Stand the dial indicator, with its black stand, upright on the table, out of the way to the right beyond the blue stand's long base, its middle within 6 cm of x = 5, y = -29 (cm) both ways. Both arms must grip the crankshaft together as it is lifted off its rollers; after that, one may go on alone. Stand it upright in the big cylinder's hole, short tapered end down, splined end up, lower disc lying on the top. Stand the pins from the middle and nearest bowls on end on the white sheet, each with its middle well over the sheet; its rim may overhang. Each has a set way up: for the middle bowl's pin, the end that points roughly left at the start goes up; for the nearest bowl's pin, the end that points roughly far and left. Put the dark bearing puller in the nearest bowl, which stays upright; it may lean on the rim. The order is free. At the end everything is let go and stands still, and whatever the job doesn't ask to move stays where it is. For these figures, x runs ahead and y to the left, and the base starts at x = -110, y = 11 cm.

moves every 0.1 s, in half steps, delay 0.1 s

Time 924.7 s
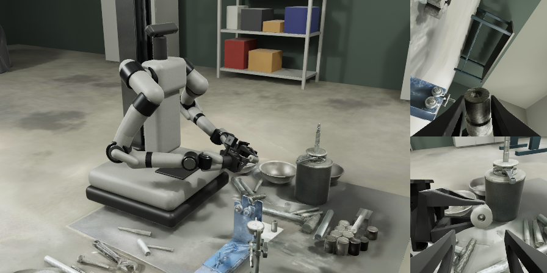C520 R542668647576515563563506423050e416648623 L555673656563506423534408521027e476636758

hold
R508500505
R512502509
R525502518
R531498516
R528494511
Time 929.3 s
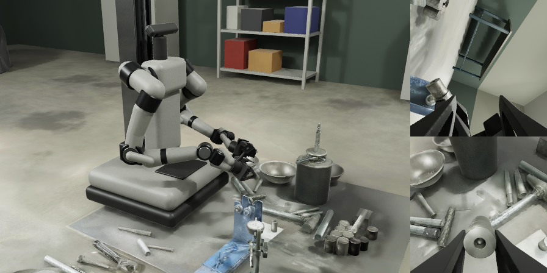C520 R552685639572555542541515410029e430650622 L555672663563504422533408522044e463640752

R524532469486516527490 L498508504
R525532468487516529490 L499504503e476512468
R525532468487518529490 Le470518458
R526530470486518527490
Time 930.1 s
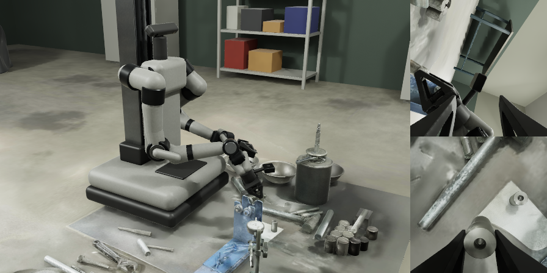C520 R558704627544589513512509401029e458646625 L555673663564504423533408522044e457644745

R526528466486516527490
R523534468487514522490
R522538478490512518490 Le485508472
R514544489494506509490 Le483508468
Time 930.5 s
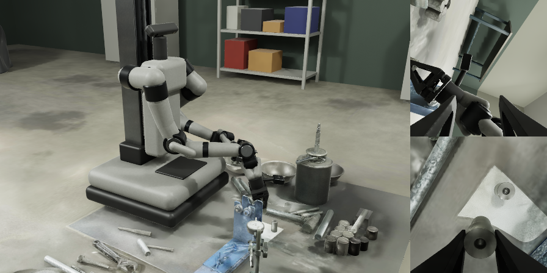C520 R561713621528596502500502400029e472640629 L555673663563505422533408521044e455645742

R512540497497502502490 L501496502
R510534497497502502490
R508526493
R510516497 L499496498
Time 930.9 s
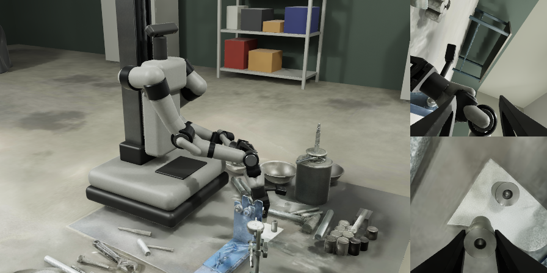C520 R561722620525597501499501400029e479636630 L555673663564505423533408522044e454646739

R510512497 Le491506477
R506510494 Le490506476
R505508497
R504504495
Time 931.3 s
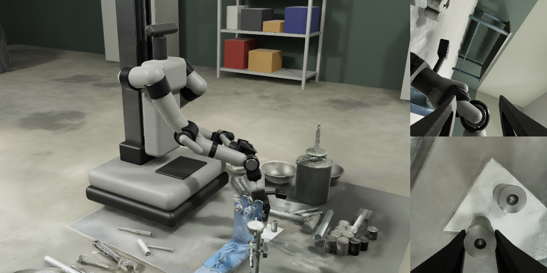C520 R562726620525597501499501400029e482633631 L555673663563504423533408522044e452647737

R506504494
R506506494
R507504496
R506500499 Le496502486
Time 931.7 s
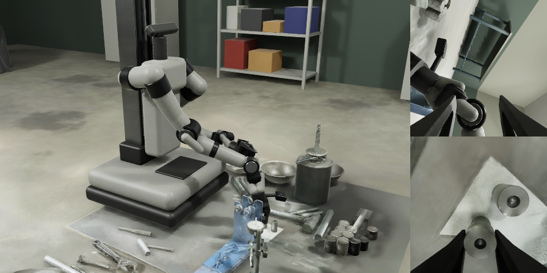C520 R562728620525597500498501400029e484631631 L555673663563505423533408522044e452647736

Le496502486
hold
hold
hold
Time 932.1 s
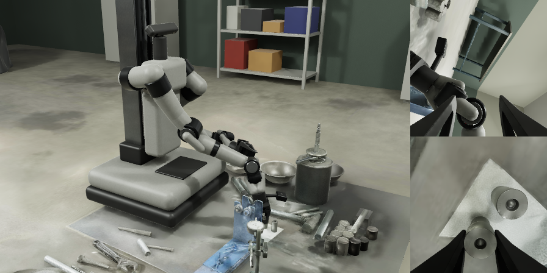C520 R563728620525597500498500400029e485630631 L555673663563505423533408522044e452647735

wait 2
R500498500499500498517
R499498498500500500517
R497500499500500500516
R496502500
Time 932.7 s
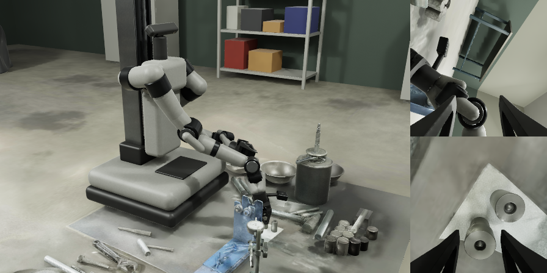C520 R563728620526597500499500400044e485630631 L555673663563505423533408522044e452647735

hold
hold
R498490501
R498484501
R494470501
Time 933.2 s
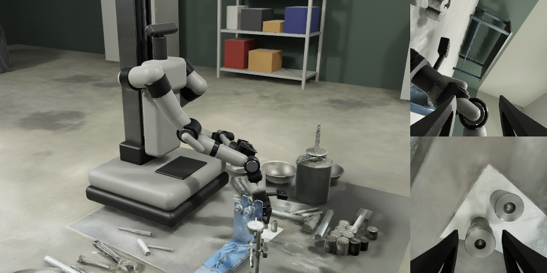C520 R564725620527596500499500400044e483632630 L555673663563505423533408522044e452647735

R489460502
R486442508
R482430513
R481432519
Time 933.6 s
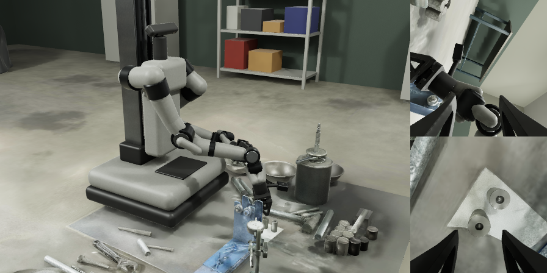C520 R563715620527596498498499400044e478636630 L555673663563505423533408522044e452647735

R479440520
R481460519
R486474515
R491490508
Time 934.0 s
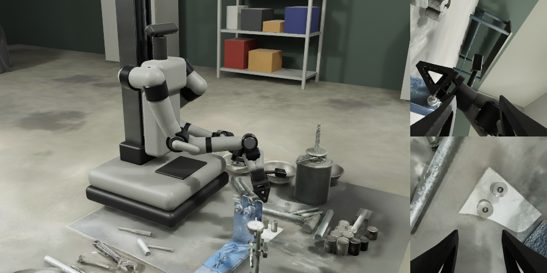C520 R561703622527596498498499400044e473640630 L555673663563505423533408522044e452647735

R494500506
R496502505
R496500505
R496500505
R496502505
R497500507
R499500505
R498500504
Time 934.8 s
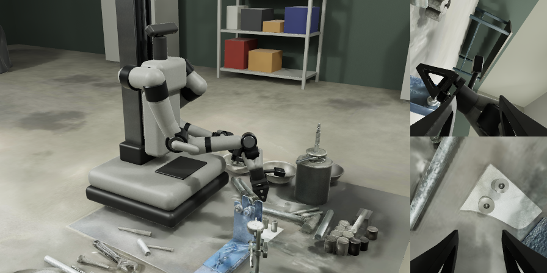C520 R560703623526596499498499400044e472640630 L555673663563505423533408522044e452647735

hold
hold
hold
hold
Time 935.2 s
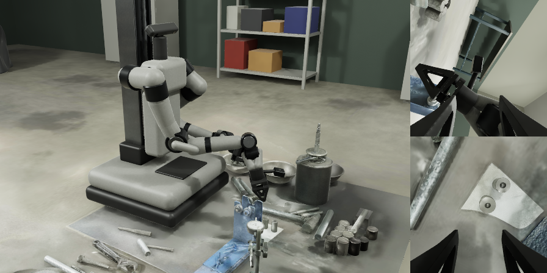C520 R560703623526596499498500400044e472640630 L555673663563505423533408522044e452647735

hold
hold
hold
hold
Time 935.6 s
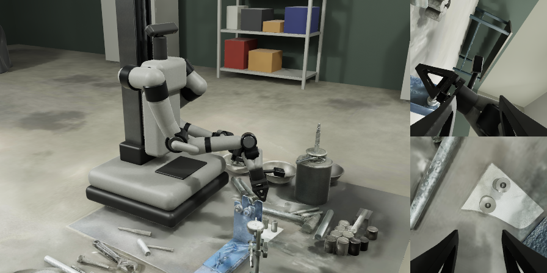C520 R560703623526596499498500400044e472640630 L555673663563505423533408522044e452647735

hold
hold
hold
hold
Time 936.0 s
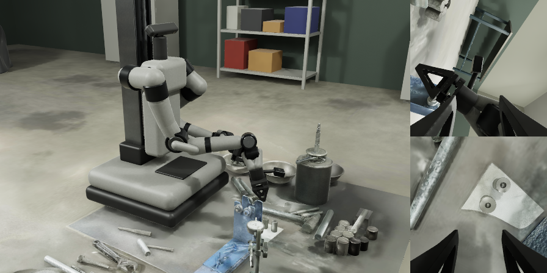C520 R560703623526596499498500400044e472640630 L555673663563505423533408522044e452647735

done
